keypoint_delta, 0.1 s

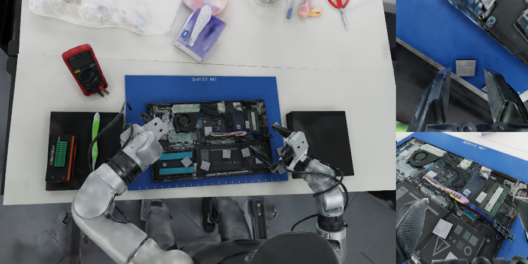R 334 767 154, -63 45 63, 73 8 68, 86. L -6 827 115, -1 100 -1, 67 0 -74, 34. Camera 858, 19 96 20, 98 -19 0

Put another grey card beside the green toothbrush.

R500500500 L497510499505500497497500502
